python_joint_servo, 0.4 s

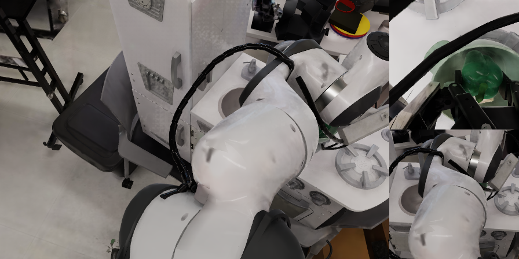R joints -7 47 -37 -79 35 123 -76, 643 -411 333, 15 -2 -99, -41 91 -8, 46. Camera 199 -70 1064, 51 -1 -86, -2 -100 0
arm.servo_j([-0.116, 0.829, -0.652, -1.378, 0.610, 2.146, -1.319])
arm.gripper.move(0.046)

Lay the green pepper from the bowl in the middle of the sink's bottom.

arm.servo_j([-0.105, 0.796, -0.680, -1.352, 0.590, 2.089, -1.295])
arm.gripper.move(0.006)
